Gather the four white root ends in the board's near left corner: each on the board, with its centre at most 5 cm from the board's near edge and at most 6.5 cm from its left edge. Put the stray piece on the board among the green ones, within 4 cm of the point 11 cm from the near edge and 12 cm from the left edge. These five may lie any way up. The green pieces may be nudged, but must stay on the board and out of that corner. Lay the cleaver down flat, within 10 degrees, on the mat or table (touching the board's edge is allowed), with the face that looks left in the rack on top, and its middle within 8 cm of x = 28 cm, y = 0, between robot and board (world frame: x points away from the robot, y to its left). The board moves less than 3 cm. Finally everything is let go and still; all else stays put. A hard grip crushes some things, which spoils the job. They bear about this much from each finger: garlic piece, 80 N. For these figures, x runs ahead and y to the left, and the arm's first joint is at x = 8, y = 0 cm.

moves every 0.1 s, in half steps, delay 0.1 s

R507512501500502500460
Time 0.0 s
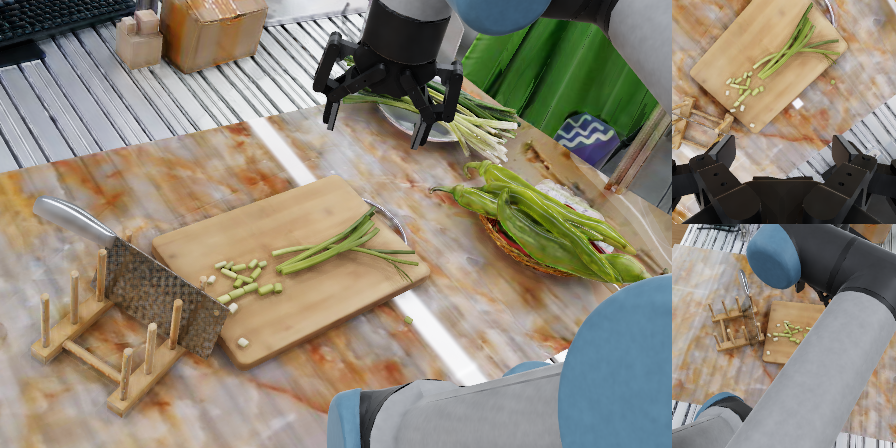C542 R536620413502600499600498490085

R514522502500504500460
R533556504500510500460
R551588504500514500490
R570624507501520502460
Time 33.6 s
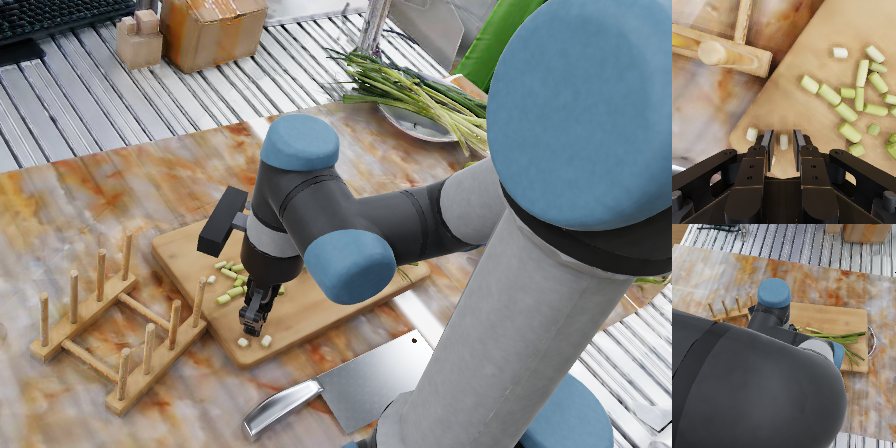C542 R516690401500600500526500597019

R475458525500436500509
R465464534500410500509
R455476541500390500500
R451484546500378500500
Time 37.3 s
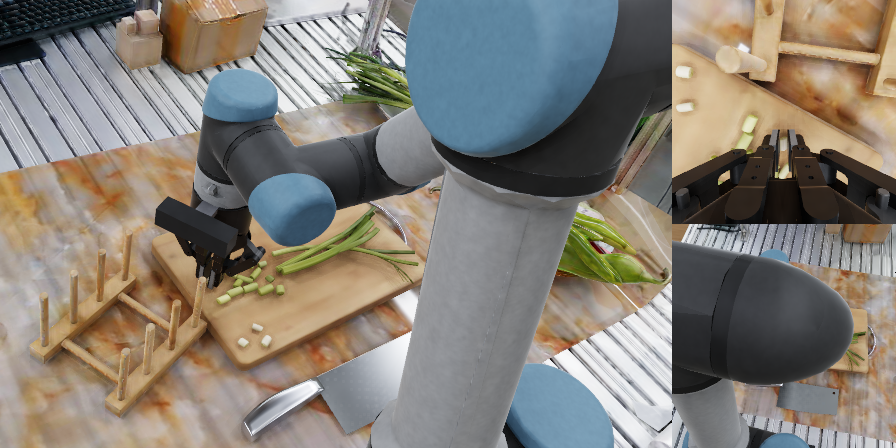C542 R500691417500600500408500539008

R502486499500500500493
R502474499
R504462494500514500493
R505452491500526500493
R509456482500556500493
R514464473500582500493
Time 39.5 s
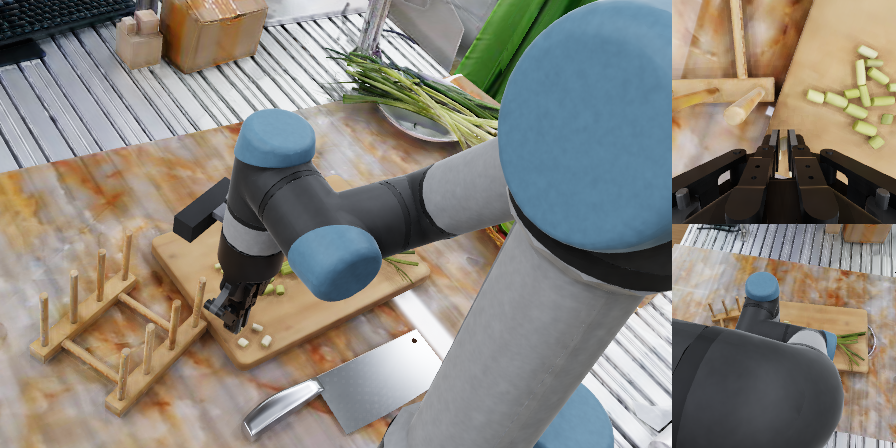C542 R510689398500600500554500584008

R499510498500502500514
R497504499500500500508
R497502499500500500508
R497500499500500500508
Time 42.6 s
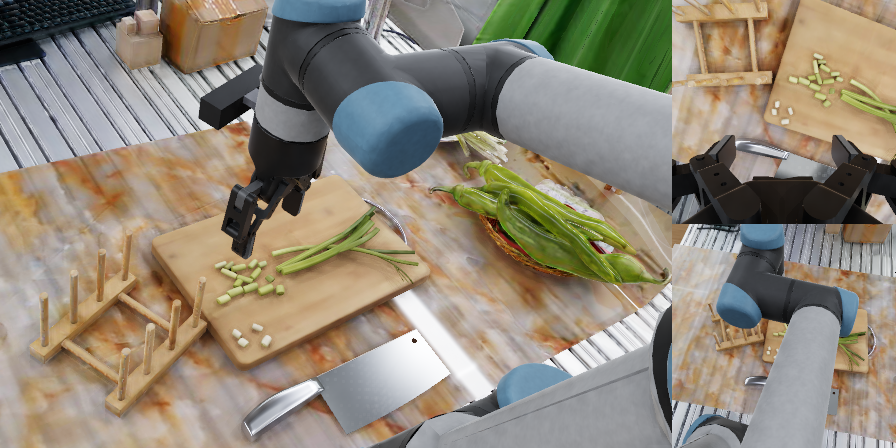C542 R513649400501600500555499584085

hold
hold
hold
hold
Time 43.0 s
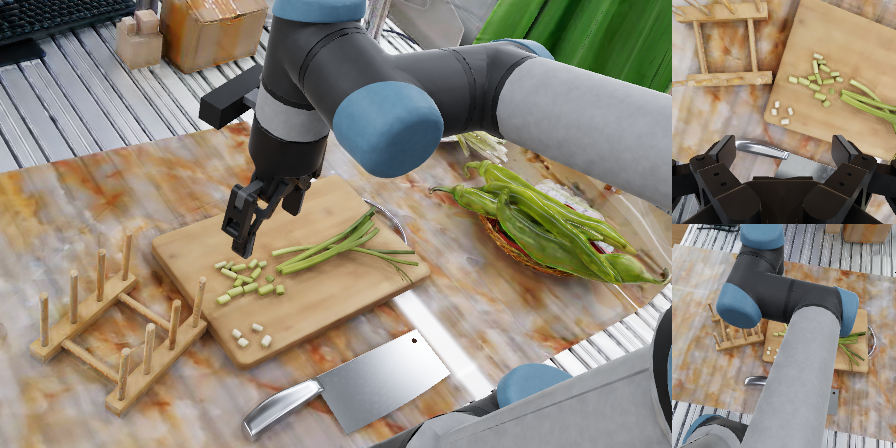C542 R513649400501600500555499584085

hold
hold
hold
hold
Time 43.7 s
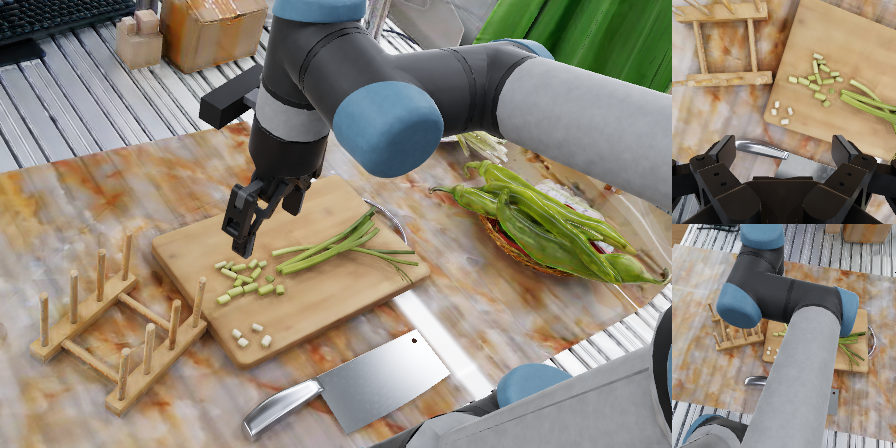C542 R513649400501600500555499584085

done
